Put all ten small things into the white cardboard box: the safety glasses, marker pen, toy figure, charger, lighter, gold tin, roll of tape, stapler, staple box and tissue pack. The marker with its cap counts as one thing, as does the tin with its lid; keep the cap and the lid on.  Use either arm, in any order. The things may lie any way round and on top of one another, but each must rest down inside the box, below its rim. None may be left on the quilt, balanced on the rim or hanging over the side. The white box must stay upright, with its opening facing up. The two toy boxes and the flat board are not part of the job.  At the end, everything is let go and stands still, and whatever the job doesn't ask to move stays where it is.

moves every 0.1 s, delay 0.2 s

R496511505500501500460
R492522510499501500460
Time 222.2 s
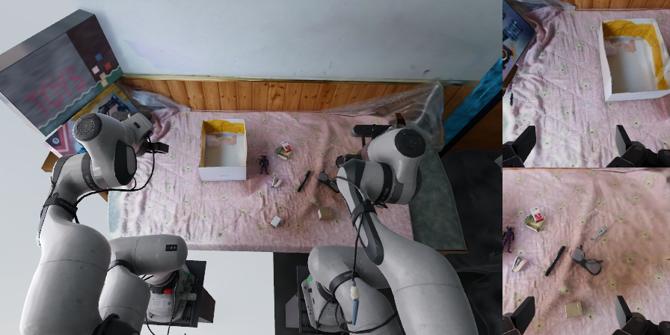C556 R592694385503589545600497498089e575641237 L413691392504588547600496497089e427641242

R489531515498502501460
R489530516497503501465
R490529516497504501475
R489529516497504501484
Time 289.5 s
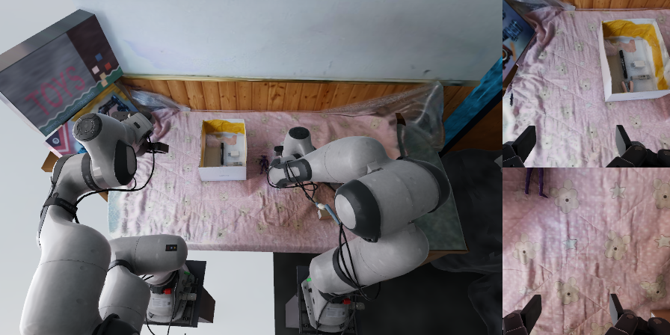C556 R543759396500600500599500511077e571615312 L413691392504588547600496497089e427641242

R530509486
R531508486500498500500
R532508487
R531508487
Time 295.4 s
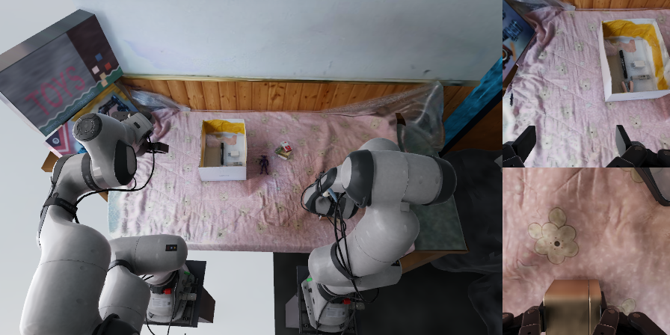C556 R586784376500600500599500515052e578618324 L413691392504588547600496497089e427641242

R500463500
R500475499
R501493499
R501505501
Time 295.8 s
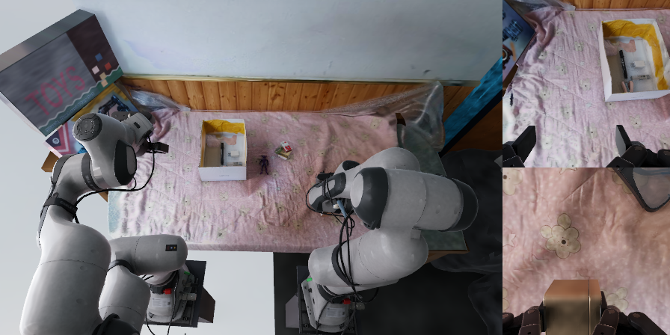C556 R585772376499600501599501515052e579615311 L413691392504588547600496497089e427641242

R501502503
R500498503
hold
hold
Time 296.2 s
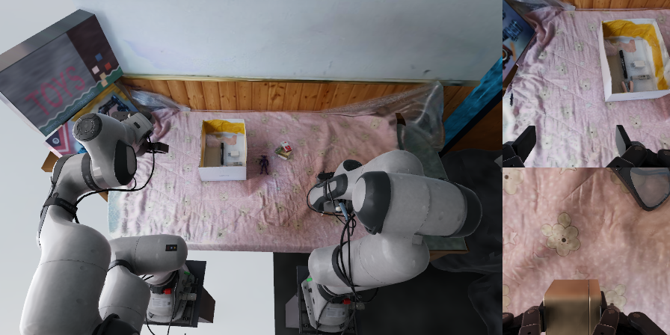C556 R586773376500600500599500515052e579614309 L413691392504588547600496497089e427641242

hold
R489495507499502500490
R478491513500503500490
R469488517500505500490
R470489516500509501490
R473489516499509501490
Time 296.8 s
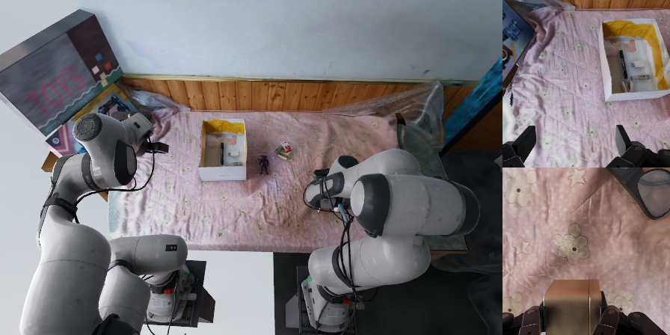C556 R578771380500600500599500510052e578614308 L413691392504588547600496497089e427641242

R472489516499509501490
R471490516500509501490
R471490516500509501490
R471490516500509501490
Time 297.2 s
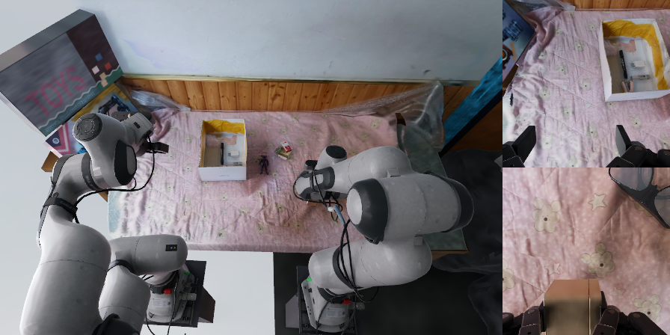C556 R568766386498600500600502498052e576614308 L413691392504588547600496497089e427641242

R472490517499509501490
R471490516500509501490
R472490516500509501490
R471490516500510501490
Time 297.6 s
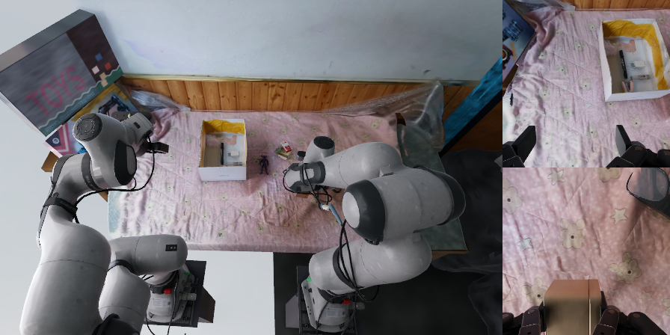C556 R555761394496600501598504483052e573615310 L413691392504588547600496497089e427641242

R472490516499510501490
R471490517499509501490
R471490517500509501490
R471490517500509501490
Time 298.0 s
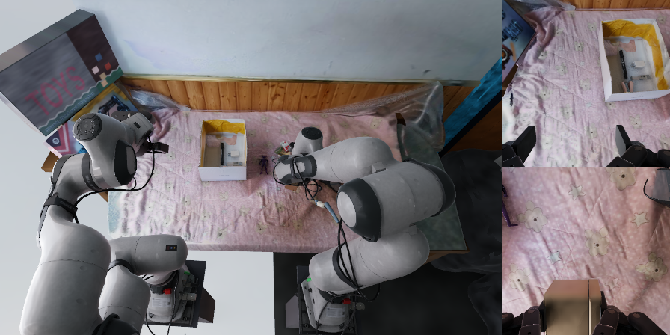C556 R543757401495600502595506469052e571615313 L413691392504588547600496497089e427641242

R472491516500509501490
R472490517499509501490
R471491517500509501490
R471491517500509501490
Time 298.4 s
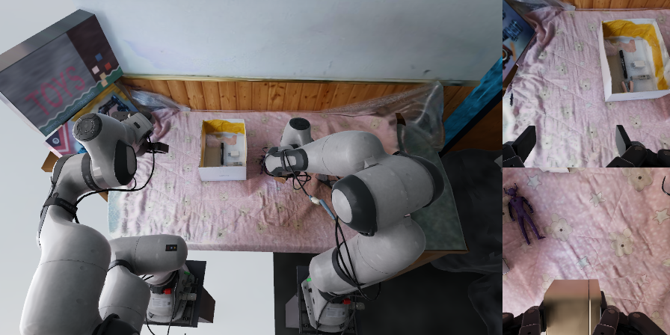C556 R533753407493600503590507458052e569616316 L413691392504588547600496497089e427641242

R472493517500509500490
R472493517499509500490
R471493518500509501490
R471494518500509501490
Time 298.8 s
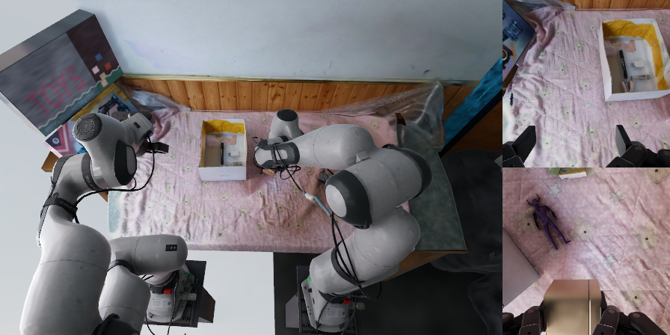C556 R519749415492600504582509444052e566618322 L413691392504588547600496497089e427641242

R472495517500510500490
R471495518500510500490
R471496518500509500490
R471497518500509501490
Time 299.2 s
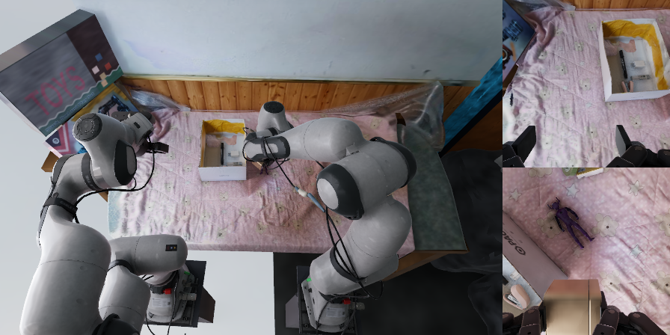C556 R507746423491599505573510433052e562621329 L413691392504588547600496497089e427641242

R471498518500509501490
R471498518500509500490
R471498518500509500490
R470498519500509500490
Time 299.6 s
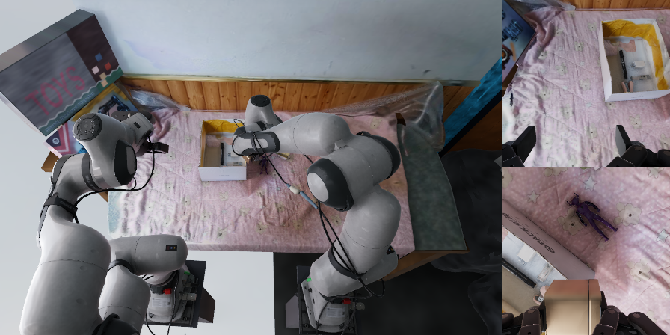C556 R494745430490599506563512423052e557625335 L413691392504588547600496497089e427641242

R472500519500510500490
R472500520500510500490
R471500519500510501490
R471500519500511501490
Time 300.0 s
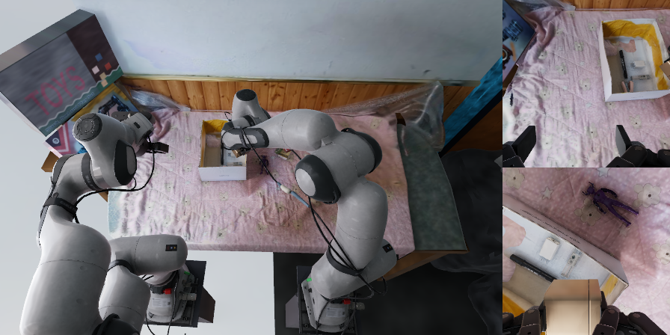C556 R482745437489599508551512415052e551631342 L413691392504588547600496497089e427641242

R471502519500512500490
R471503519500512500490
R471505519500513501490
R472506520501514501490
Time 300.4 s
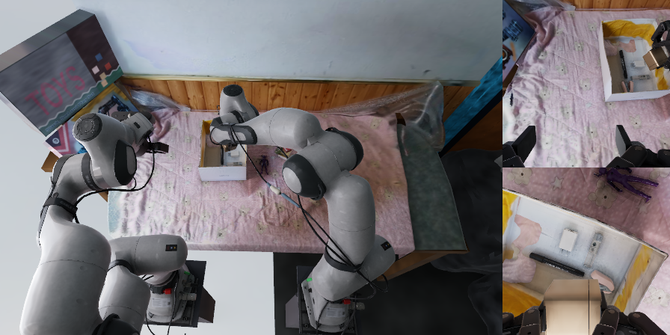C556 R471745444489599509538513408052e545638347 L413691392504588547600496497089e427641242

R472510519501515501490
R473514518500515501490
R477520516500512501490
R479523515500509500490
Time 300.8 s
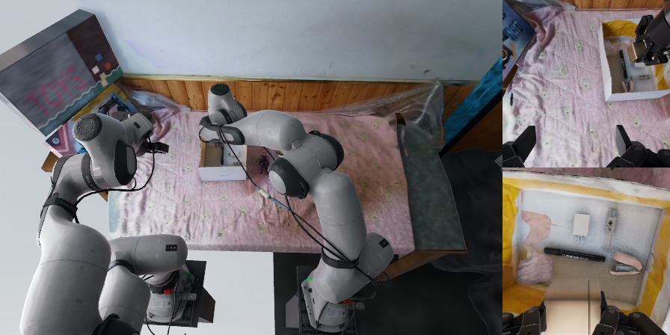C556 R457750452488599512514514402052e536649353 L413691392504588547600496497089e427641242

R485528511500505500490
R489532508
R494532507
R496530506
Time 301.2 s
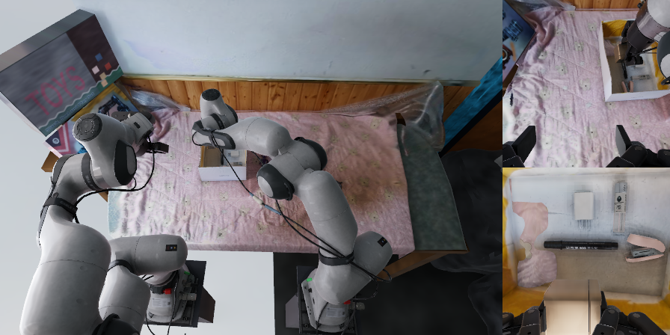C556 R451760455489599513507513401052e531660356 L413691392504588547600496497089e427641242

R498525503
R500520502
R499516502
R499513502
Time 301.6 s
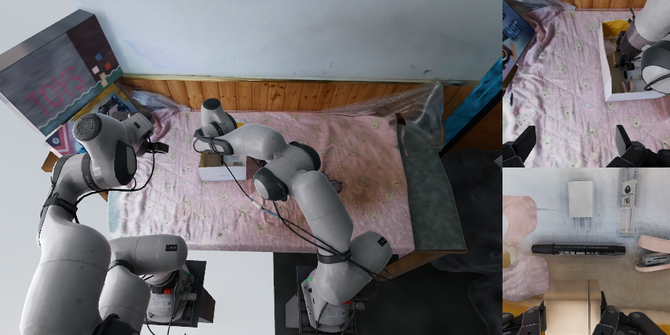C556 R450773457489599513506513401052e528669359 L413691392504588547600496497089e427641242

R500510502
R500508502
R500507502
R500508502
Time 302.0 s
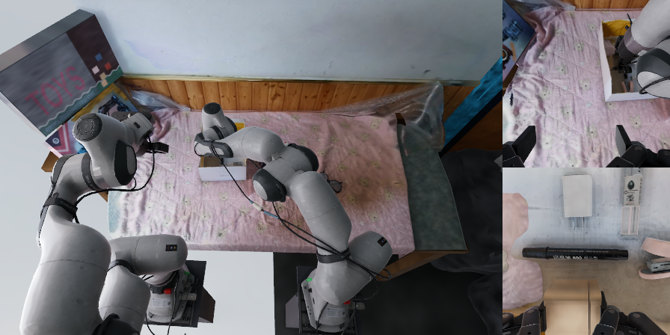C556 R450777457489599513506513401052e528672360 L413691392504588547600496497089e427641242

R500507502
R500507502
R499506502
R499504502
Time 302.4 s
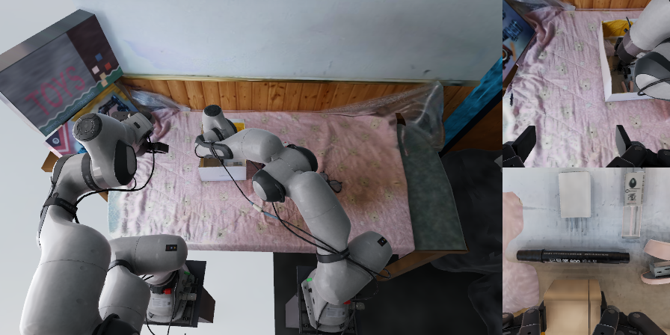C556 R450780456489599513506513401052e527673360 L413691392504588547600496497089e427641242

R500501502
R501499502
hold
hold
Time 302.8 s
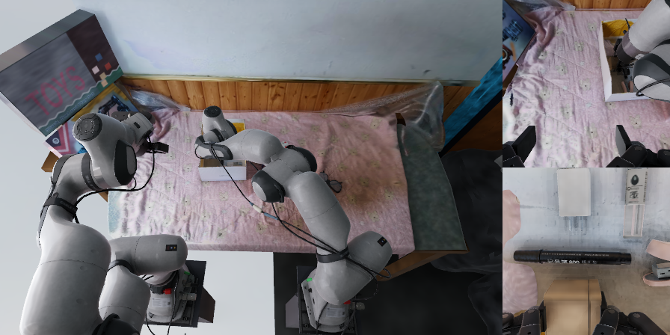C556 R450781457489599513506513401052e527674360 L413691392504588547600496497089e427641242

R500500501501500500537
R500500501501500500537
R500500500500500500537
R501500500500500499529
R501500500500500499520
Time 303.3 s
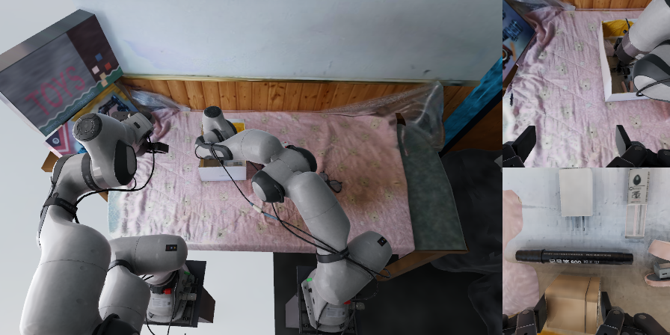C556 R450781457489598513506514401068e527674360 L413691392504588547600496497089e427641242

R501500500500500500511
hold
hold
hold
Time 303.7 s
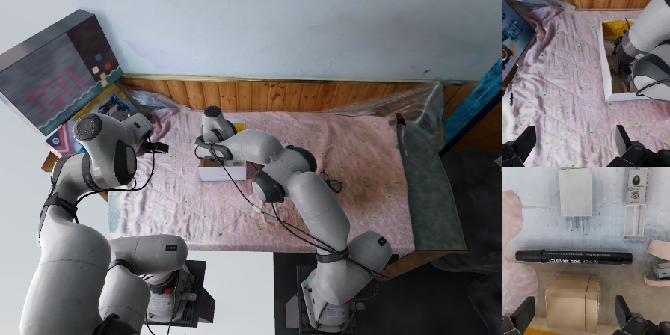C556 R450781457489599513506514401088e527674360 L413691392504588547600496497089e427641242

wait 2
R500487500
R500474500
R503455499
R506447499
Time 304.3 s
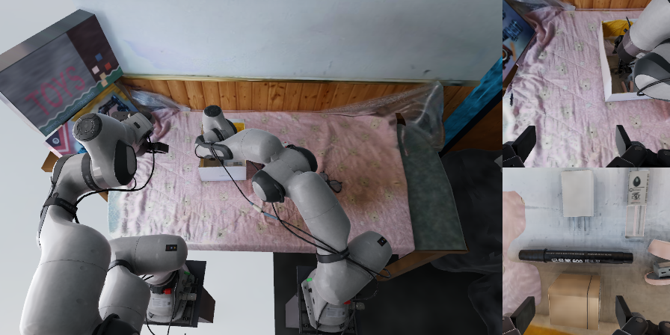C556 R450778457489598514506515401088e528672360 L413691392504588547600496497089e427641242

R520452502
R532463504499499499500
R538480505499498499500
R534487504499497499500
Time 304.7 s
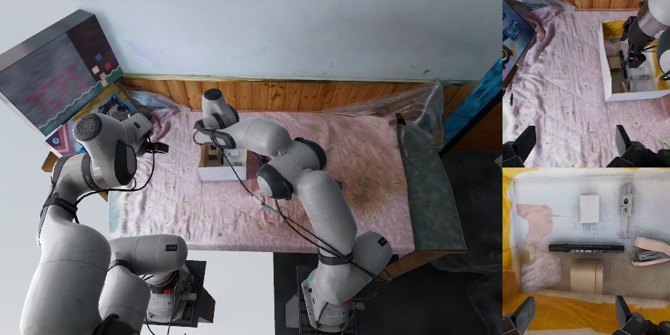C556 R457756458489599513507514401088e533658357 L413691392504588547600496497089e427641242

R530494503499497499500
R532495504499497499500
R533498505499497499500
R533499505499497499500
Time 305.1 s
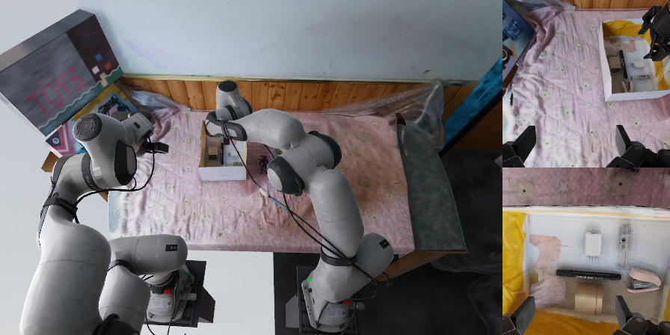C556 R471752460490599511511512401088e540650356 L413691392504588547600496497089e427641242

R532500505500497499500
R532501505500497499500
R533502504499497499500
R533503505499496499500
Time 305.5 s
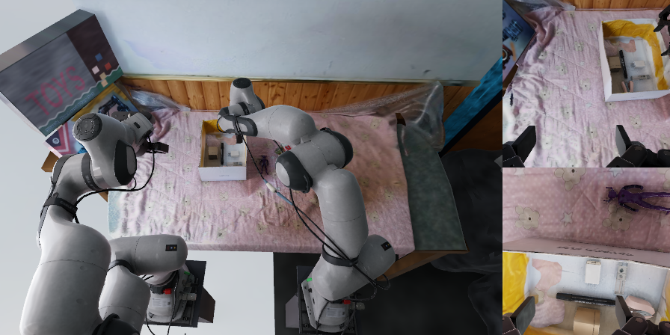C556 R484752462492599510516511402088e545647356 L413691392504588547600496497089e427641242

R533503505499496499500
R533504505499496499500
R532505505499496499500
R532506506499496499500
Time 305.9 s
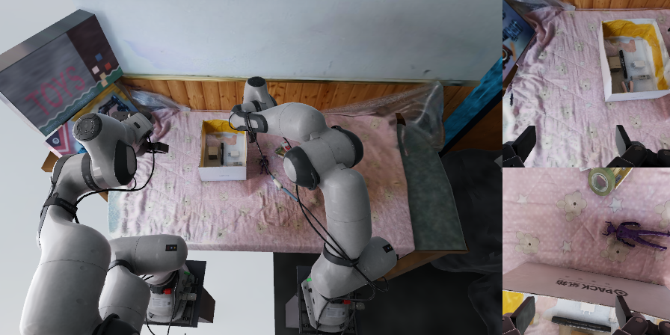C556 R500753464493599508522509403088e550644356 L413691392504588547600496497089e427641242

R532507505499496499500
R532507505498495499500
R532509505498494498500
R531510506498494498500
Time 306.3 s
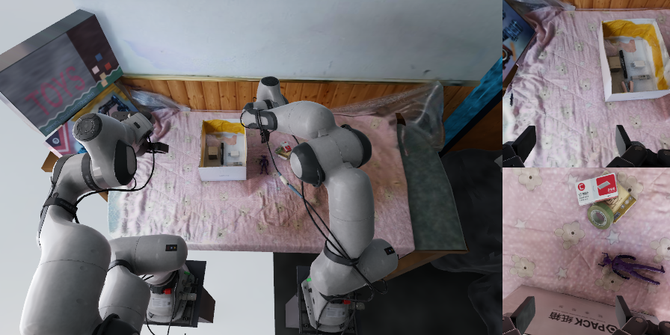C556 R514756465494600506529507405088e555643357 L413691392504588547600496497089e427641242

R531512506498494498500
R532513506498494497500
R532512506498494497500
R527512506499495498500
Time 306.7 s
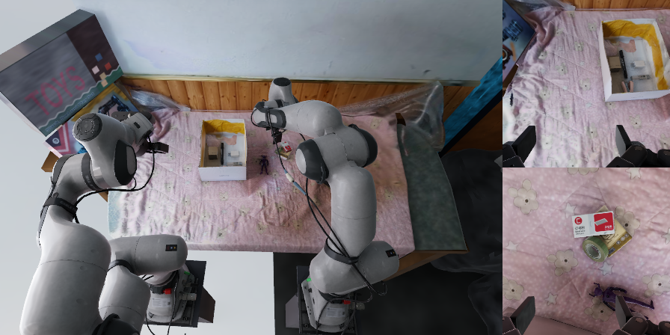C556 R526760467496600503537504407088e559644359 L413691392504588547600496497089e427641242

R523511506499496499500
R519509505499496499500
R515507505500497498500
R512505504
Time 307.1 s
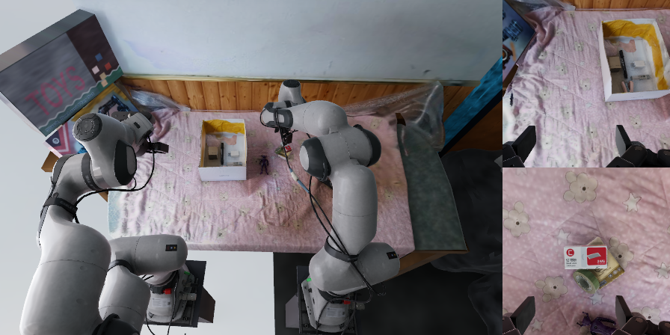C556 R537765468498600500544501410088e562646362 L413691392504588547600496497089e427641242

R509504503500499499500
R508504502
R508504502
R507504503
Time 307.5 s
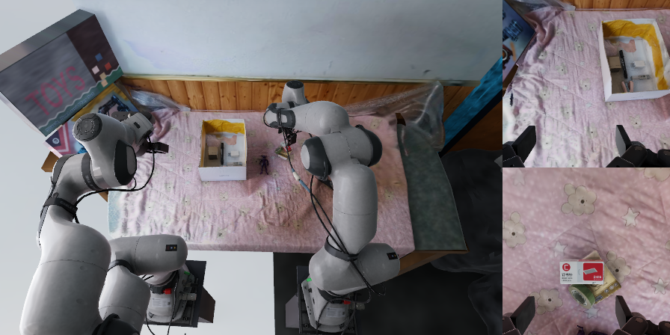C556 R543767469499600500546500411088e563647363 L413691392504588547600496497089e427641242

R507504503
R506504503500499500500
R505503502
R502501502
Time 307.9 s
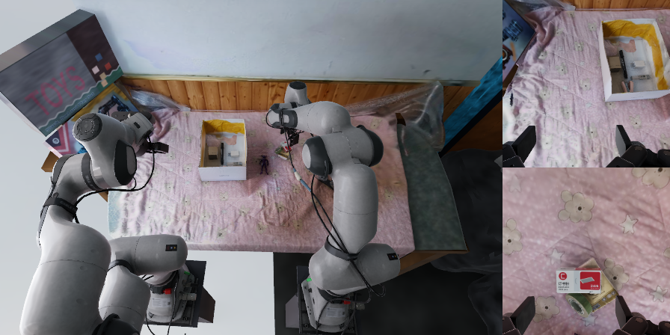C556 R545768469499600500547500411088e564648363 L413691392504588547600496497089e427641242

hold
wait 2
R500512501500501499500
R500521501
R500520502500501500500
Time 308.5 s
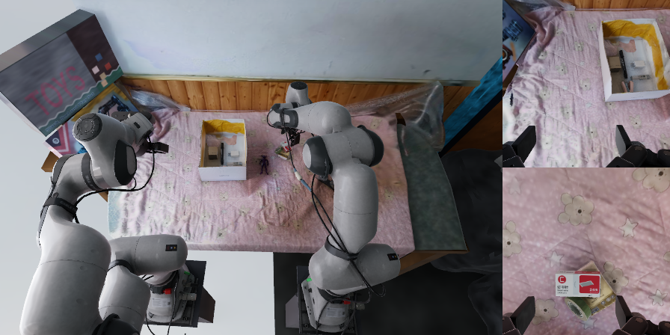C556 R546769469499600500546500411088e564649364 L413691392504588547600496497089e427641242

R501513503
R501508501
R500511500
R499511501500501499500
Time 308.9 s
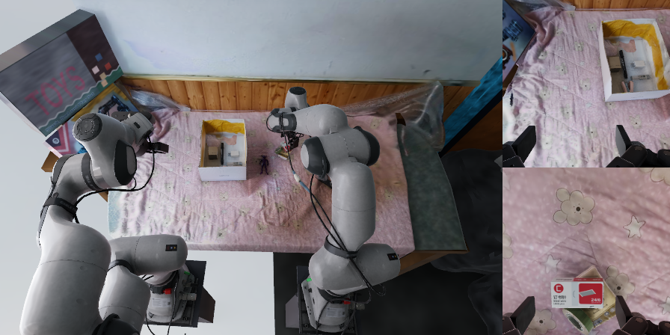C556 R546776470499600500546500411088e564652366 L413691392504588547600496497089e427641242

R500508502
R500506501
R501507501
R501507501
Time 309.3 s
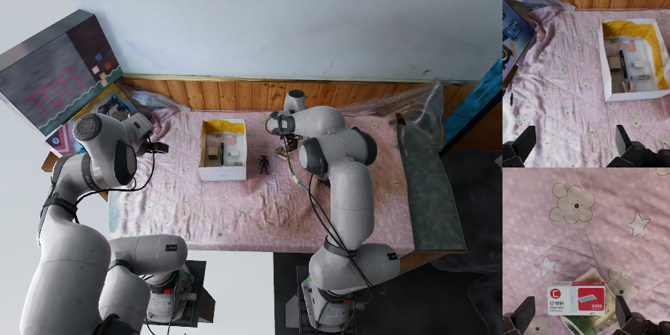C556 R545780470500600499545499411088e563654367 L413691392504588547600496497089e427641242

R501506501
R501503501
hold
hold
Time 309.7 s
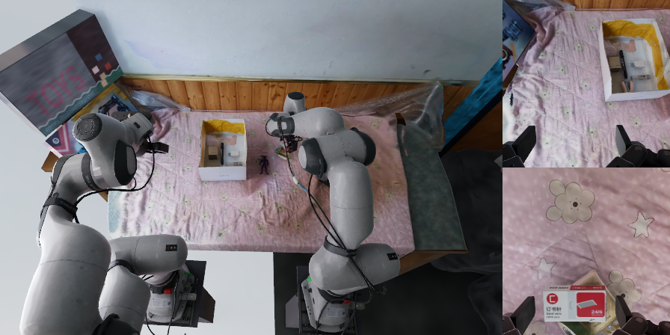C556 R546782469500600499545499411088e563655368 L413691392504588547600496497089e427641242

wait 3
R500500500500500500460
R500500500500500500460
R500500500500500500460
R500500500500500500460
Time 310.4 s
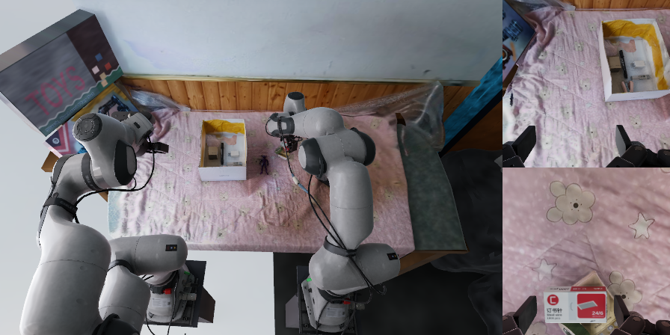C556 R546782470500600499545499411080e563655368 L413691392504588547600496497089e427641242

R500499500500500500460
R500500500500500500460
R500500500500500500460
R500500500500500500460
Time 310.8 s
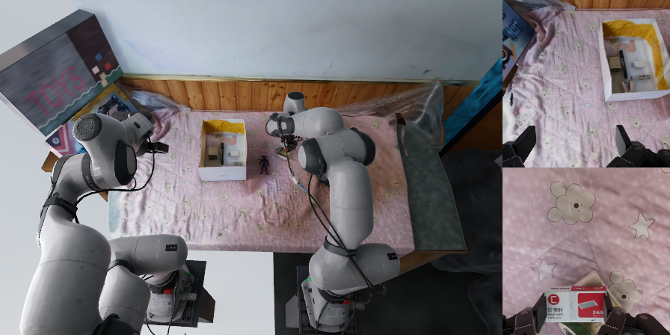C556 R546782470500600500545499411062e563655368 L413691392504588547600496497089e427641242

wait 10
R500493500
R500487500
R500473499
R501463498
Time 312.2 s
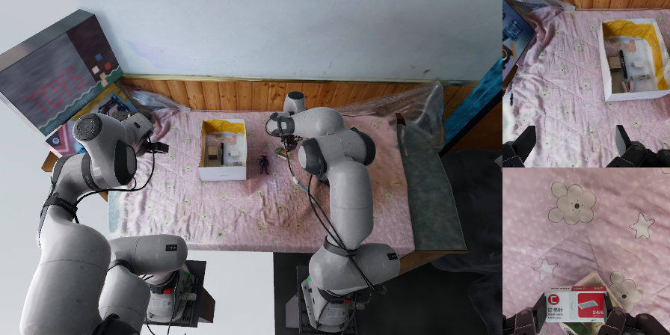C556 R546781470500600500545500411062e563655368 L413691392504588547600496497089e427641242

R501475497
R501493497
R500507499
R500503501
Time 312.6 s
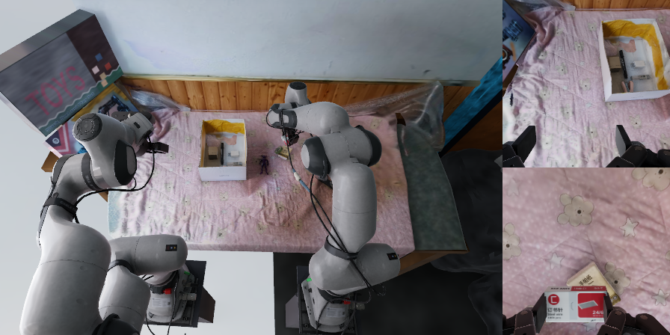C556 R546770470500600499545499411062e564649364 L413691392504588547600496497089e427641242

R500497500
R500496499
R500498499
hold
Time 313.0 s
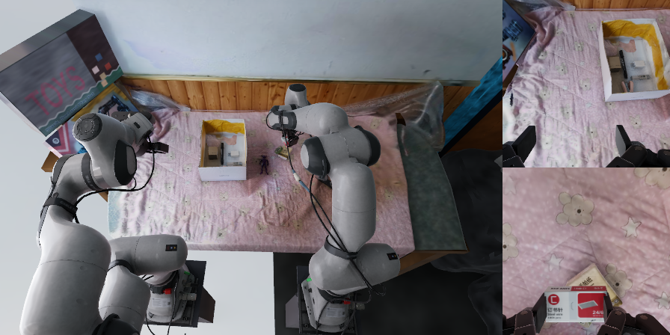C556 R546772470500600500545500411062e564650365 L413691392504588547600496497089e427641242

hold
hold
hold
hold
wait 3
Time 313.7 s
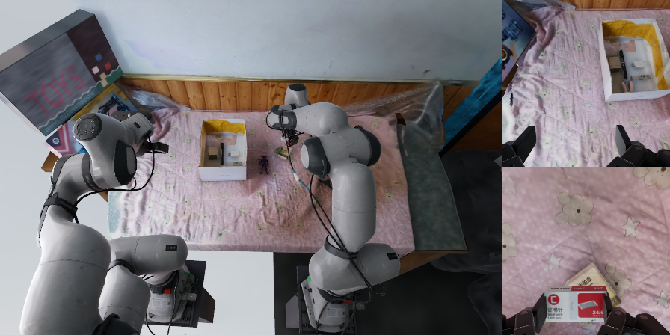C556 R546771470500600500545499411062e563649364 L413691392504588547600496497089e427641242

R491491497500498500490
R482482494500497500490
R475475491500493500490
R477476490500490500490
R477481490500488500490
R475483490500488500490
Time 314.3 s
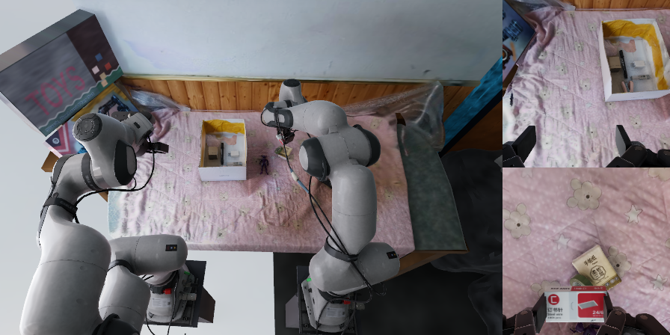C556 R538763468500600500552500414062e561646362 L413691392504588547600496497089e427641242

R471485490500488500490
R472487490500488500490
R471490490500488500490
R470491490500488500490
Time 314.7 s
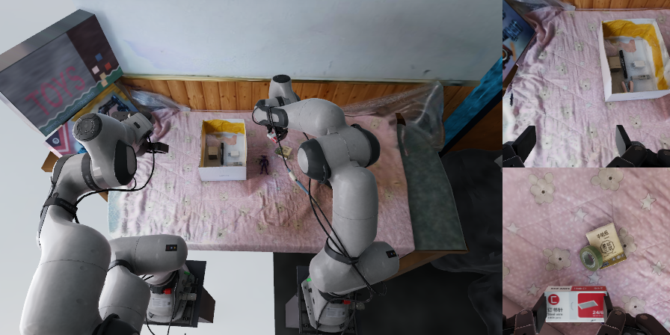C556 R526756464500600500567500425062e559643358 L413691392504588547600496497089e427641242

R469493489500488500490
R469495489500488500490
R469497490500487500490
R469497490500487500490
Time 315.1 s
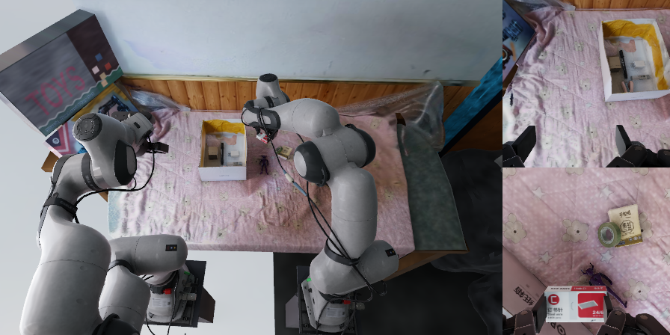C556 R511752459500600500580500441062e555642356 L413691392504588547600496497089e427641242

R469499491500486500490
R469500491500486500490
R468501491500485500490
R468500491500484500490
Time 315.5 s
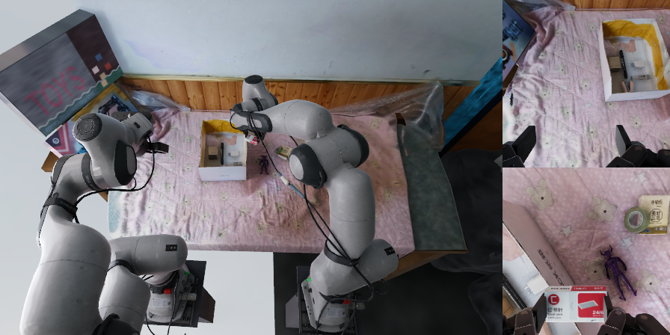C556 R499751455500600500590500457062e552642356 L413691392504588547600496497089e427641242

R468500491500483500490
R468501491500482500490
R469504491500481500490
R470506491500481500490
